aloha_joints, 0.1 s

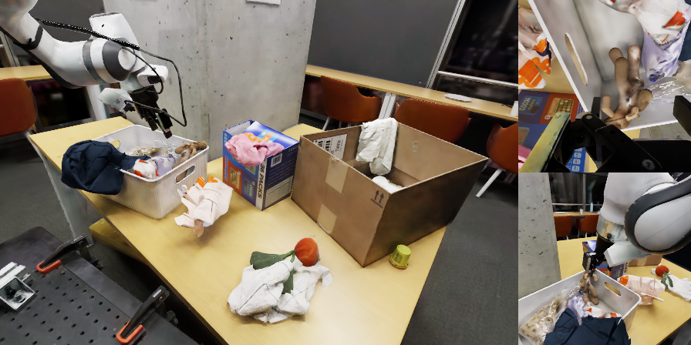R joints 32 37 -11 -97 -6 149 36, 699 259 247, 31 -4 -95, 13 99 0, 76. Camera 172 -432 606, 74 44 -51, 54 -84 7
[0.555, 0.644, -0.195, -1.700, -0.107, 2.598, 0.625, 0.86]

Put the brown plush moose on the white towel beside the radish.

[0.520, 0.749, -0.178, -1.640, -0.093, 2.645, 0.602, 0.63]
